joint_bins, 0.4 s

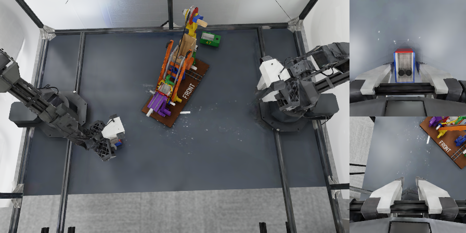R joints 14 -48 33 -2 74 3, -50 -271 300, -12 48 -87, 97 25 0, 24. L joints -41 -6 55 26 37 -84, -126 253 36, 11 -23 -97, -92 -40 0, 47. Camera -319 -13 968, 30 1 -95, -2 -100 -1

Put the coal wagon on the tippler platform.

128 128 128 128 128 128 98 128 128 128 128 128 128 0
